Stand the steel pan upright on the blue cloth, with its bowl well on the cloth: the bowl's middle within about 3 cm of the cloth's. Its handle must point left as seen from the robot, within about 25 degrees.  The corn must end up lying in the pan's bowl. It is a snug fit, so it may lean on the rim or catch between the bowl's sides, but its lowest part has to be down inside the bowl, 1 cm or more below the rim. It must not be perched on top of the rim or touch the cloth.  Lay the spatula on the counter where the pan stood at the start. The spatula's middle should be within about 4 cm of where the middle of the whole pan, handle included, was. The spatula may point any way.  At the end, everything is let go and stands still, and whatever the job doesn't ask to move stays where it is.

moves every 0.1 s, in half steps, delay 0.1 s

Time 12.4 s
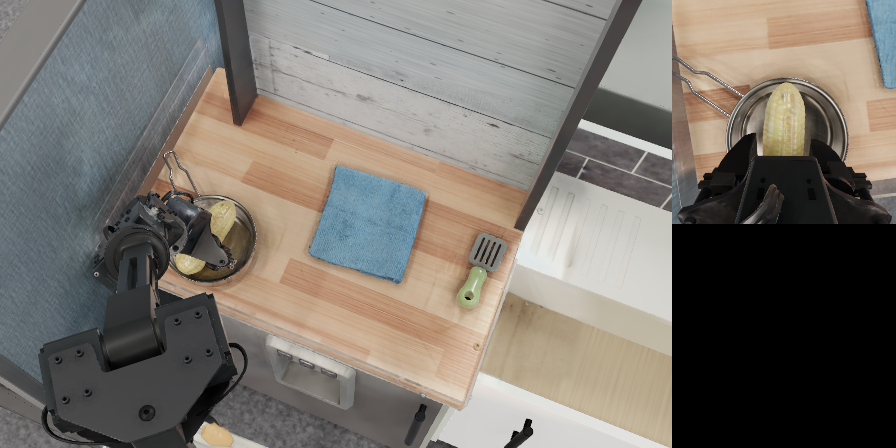C567 R465706338518594528414501551046

R498504498
hold
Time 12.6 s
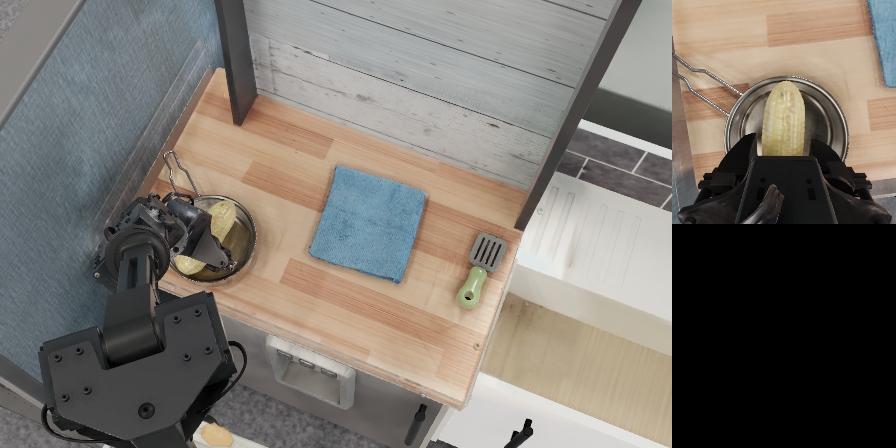C567 R465707337518594528414501551046

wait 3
R500476500
R500452500
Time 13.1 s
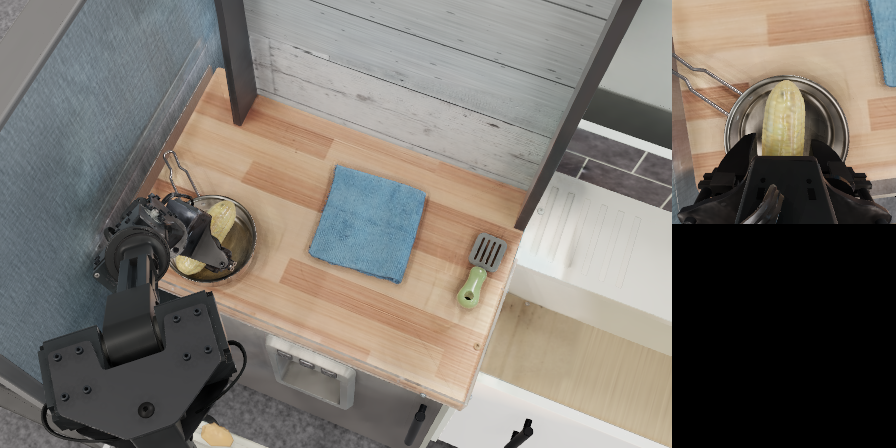C567 R465707337517595527414501550046

R514430497485502510500
R529416495470500521500
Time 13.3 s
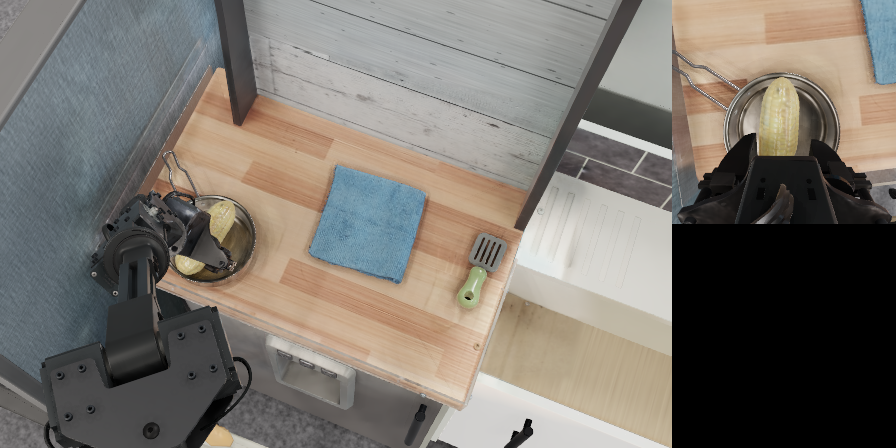C567 R465703335516596523412503548046

R559446496467508523480
R579484490465510523480
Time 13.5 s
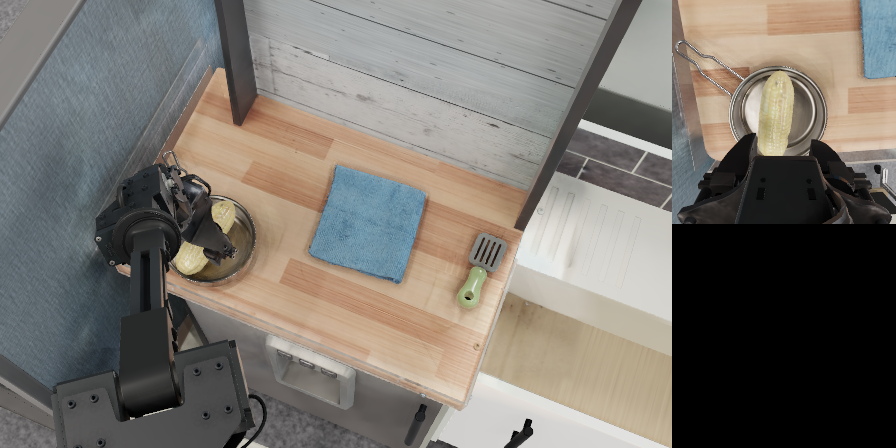C567 R467697335508599511411502545042

R561516490476510514488
R536532498492510503500
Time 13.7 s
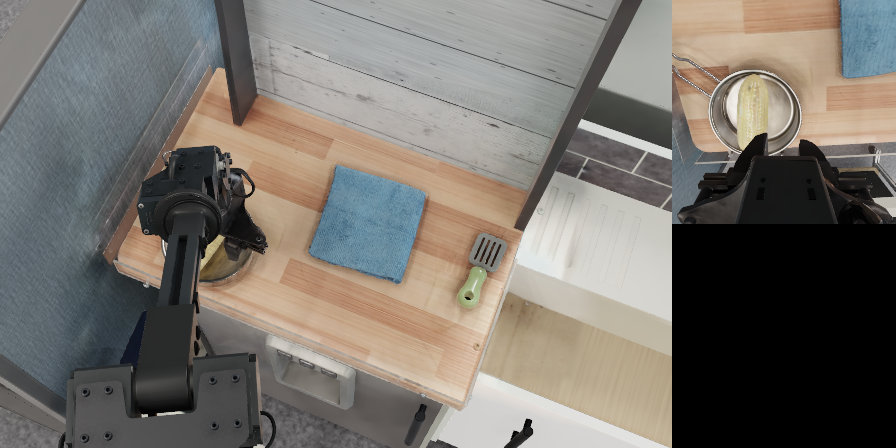C567 R474696333501600500412501547027

R512522497
R502506498
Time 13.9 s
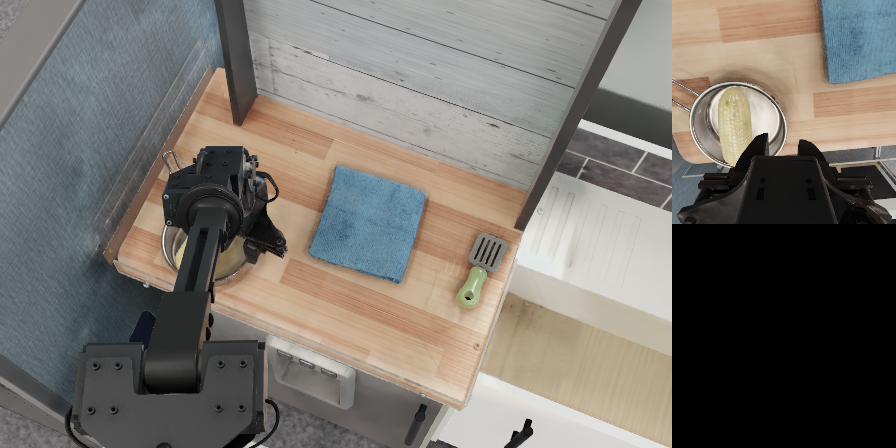C567 R477699334501600498413502549026

hold
hold
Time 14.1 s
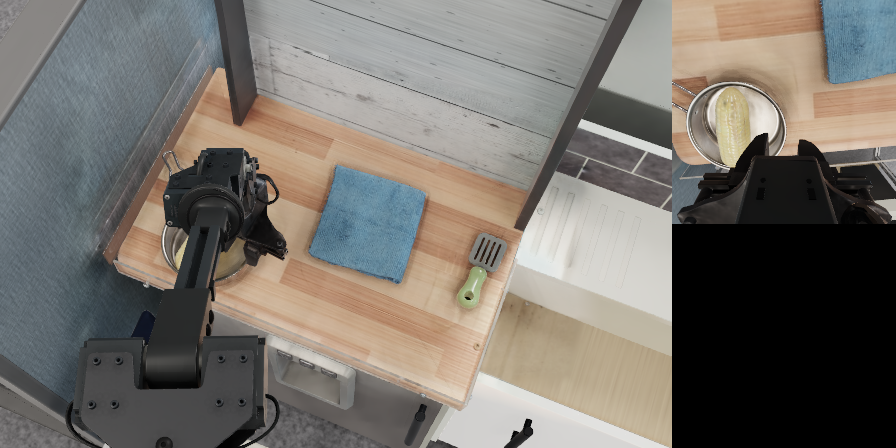C567 R477700333501600498413502549026

R500518498
R500534498
R500542496
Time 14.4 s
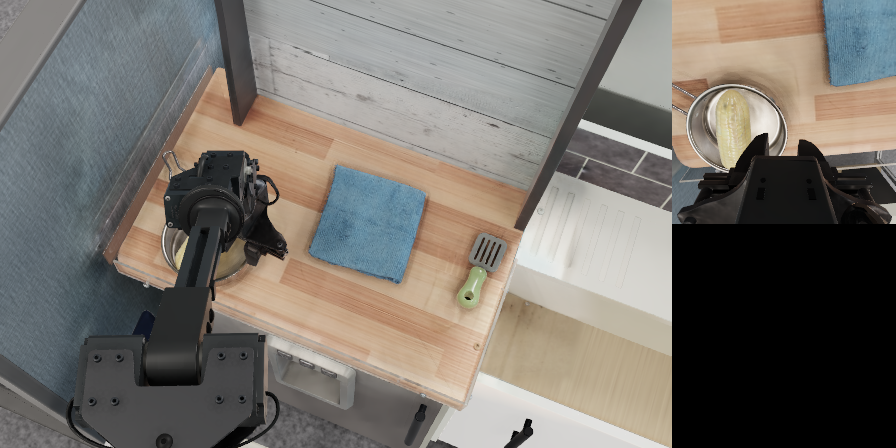C567 R477701334501600499413501549026

R500538498
R500530498
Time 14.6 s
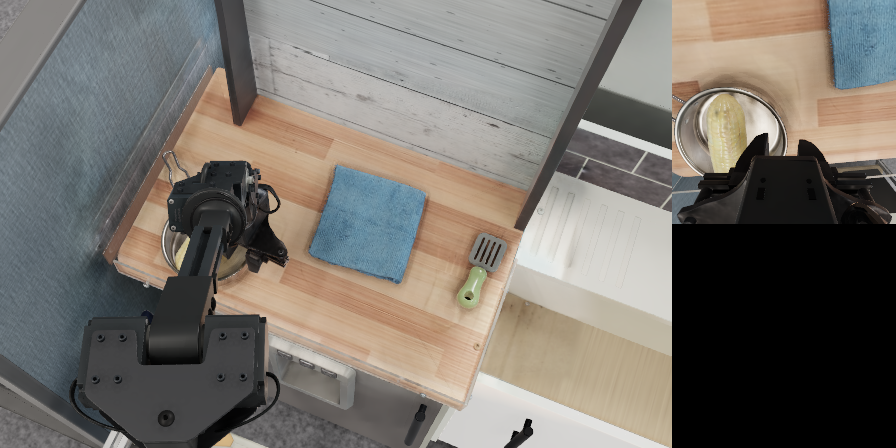C567 R477705334501600498413501549026

R500524498
R500512498500500502474
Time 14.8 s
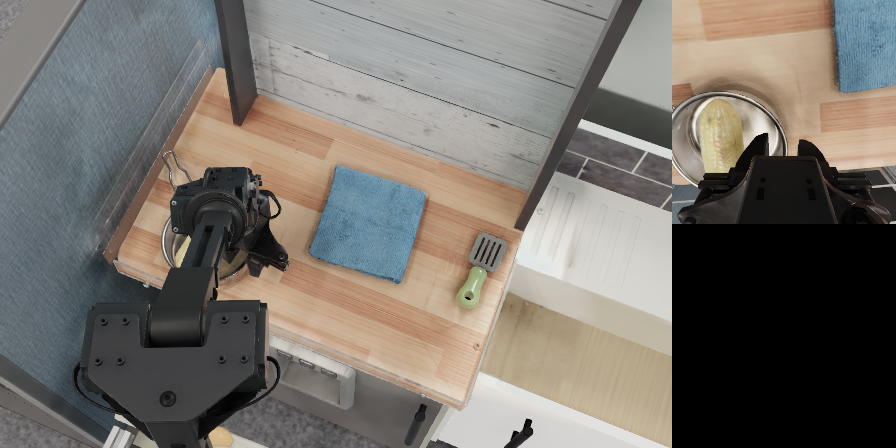C567 R477708334501600498413502549026

R500504498500500502474
R502502500500502500487
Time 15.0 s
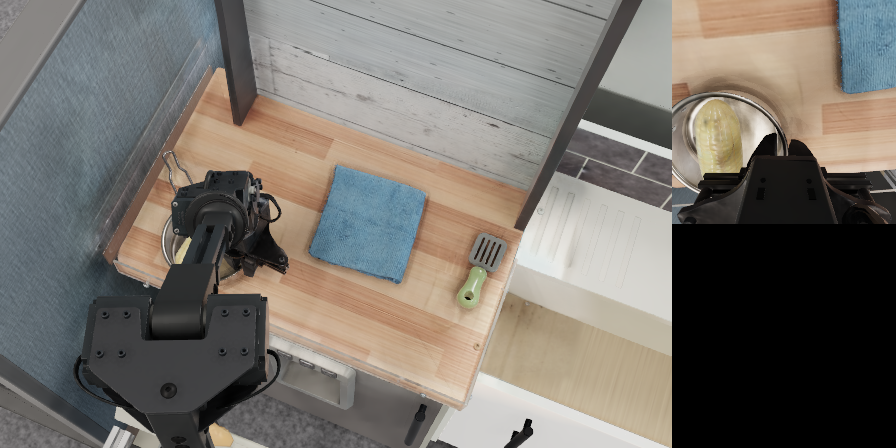C567 R476709333500600498413501549009

R502502498500500500493
R502500500500500500493
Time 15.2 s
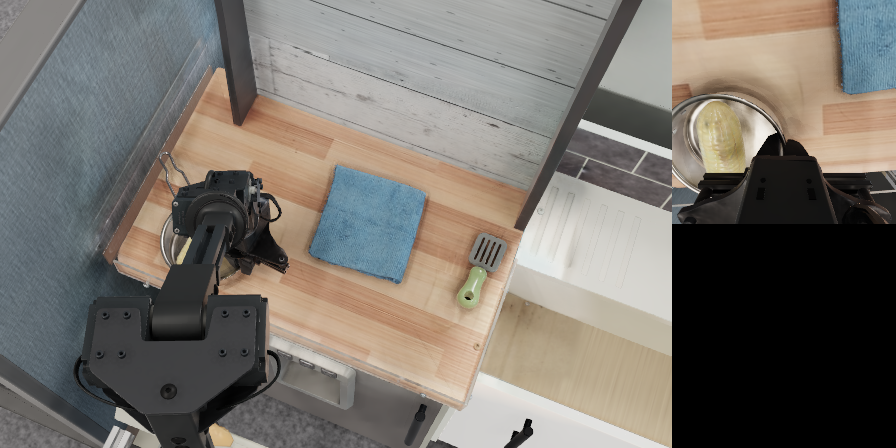C567 R476709334500600498413501549007

R502500500500500500493
R502484498
R502468498
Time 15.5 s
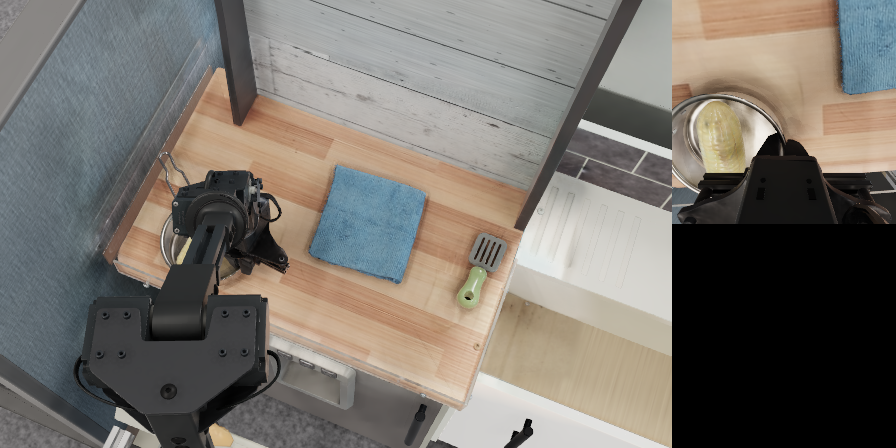C567 R476709334500600498413501549007

R500456500
R500448504
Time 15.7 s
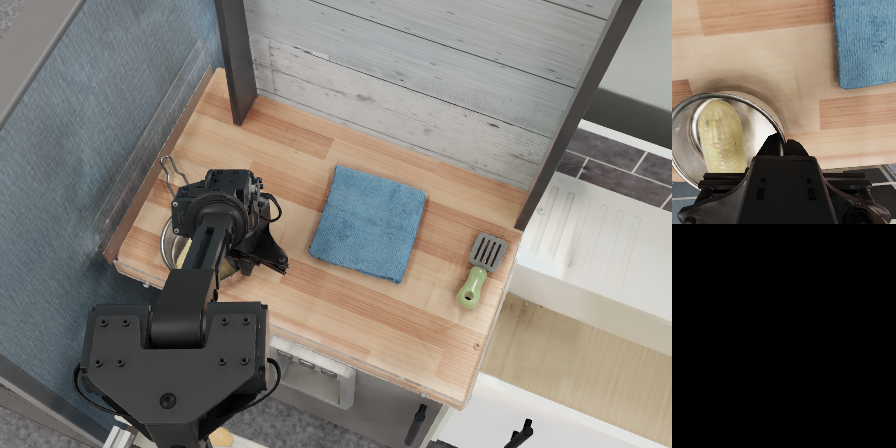C567 R476707332500600496413502549006

R501462508
R501480510
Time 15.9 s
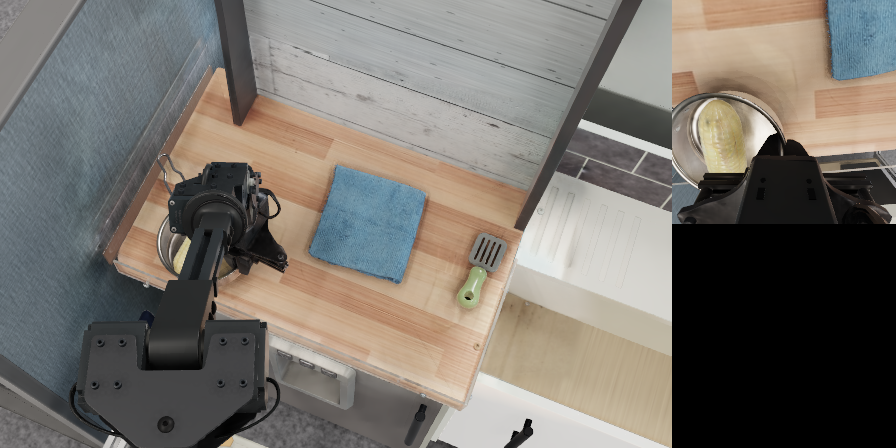C567 R476704332499600496413502549006

R500490504
R500490504
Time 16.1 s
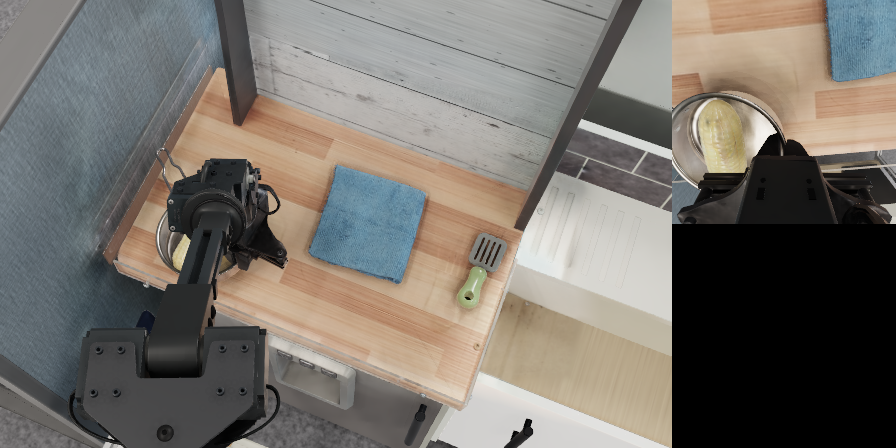C567 R476703332499600497413501549006

R500490504
R500490504
R500492504
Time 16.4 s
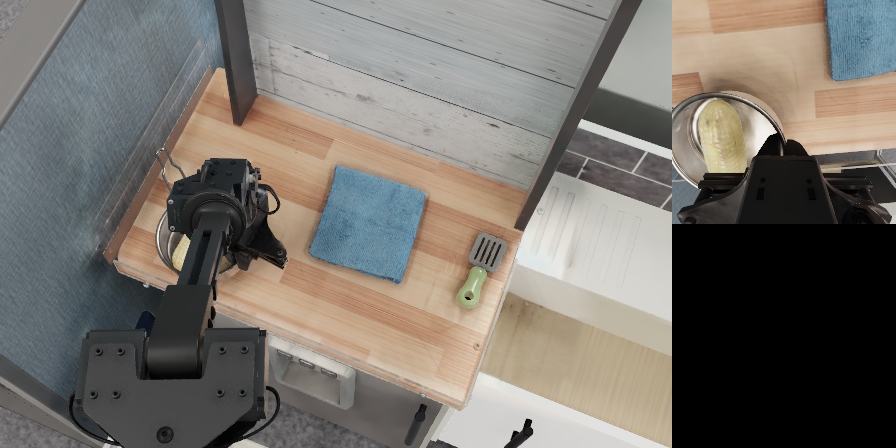C567 R476702332499600497413501549006

R500496502
hold
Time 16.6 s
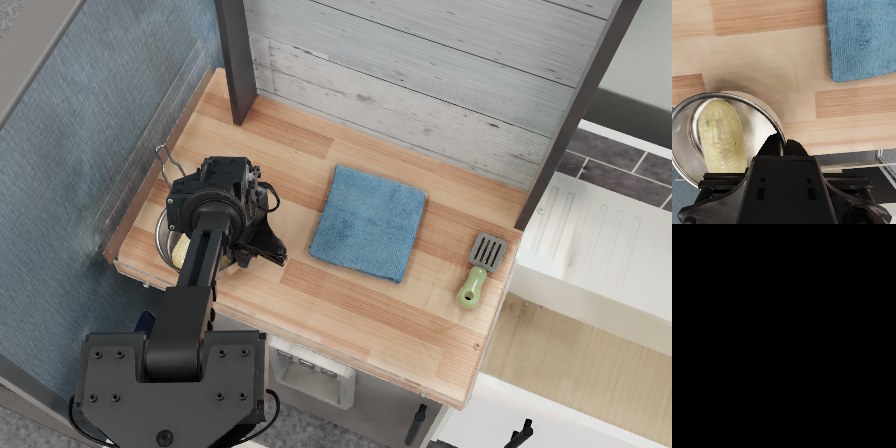C567 R476702333499600497413501549006

hold
R519486508500494500494
R537474512500486500494
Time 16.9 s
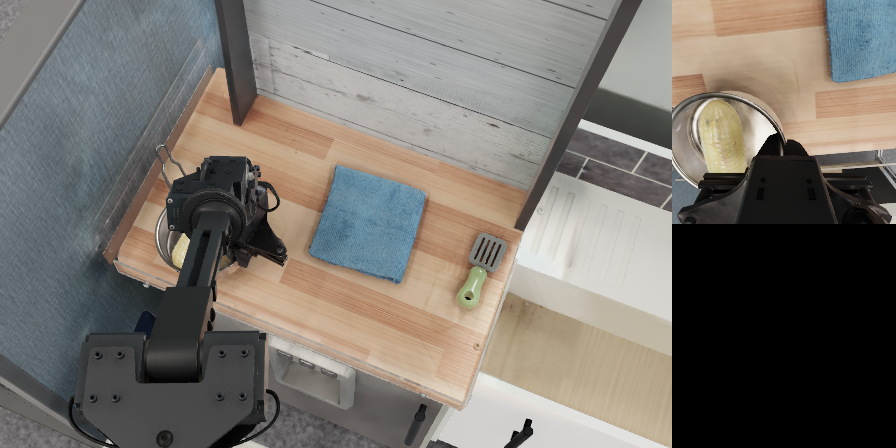C567 R477701333499600497412501547006

R570478523502474500494
R593488532500464500494
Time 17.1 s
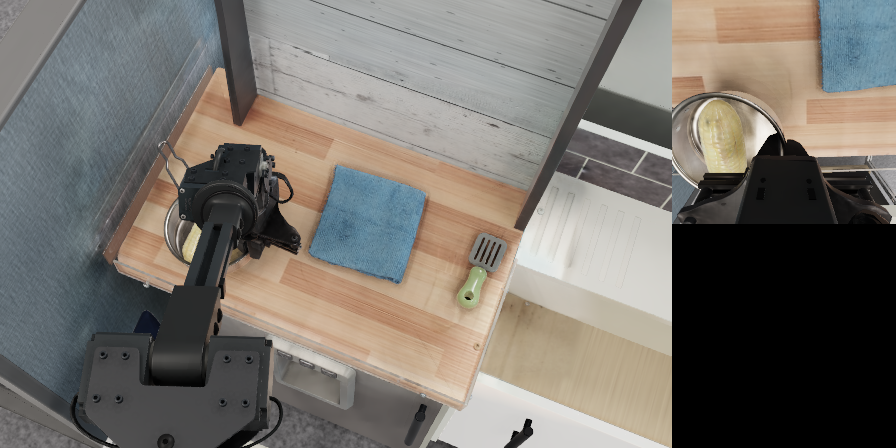C567 R481698335500600498408500539006

R605498533498464500494
R608508529498460500494
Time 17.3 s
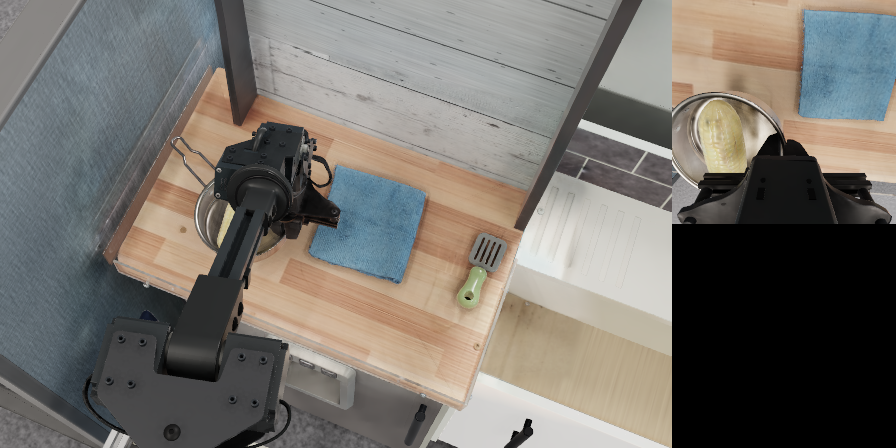C567 R489696339500600499403500523006

R606512527498460500494
R604514527498464502494
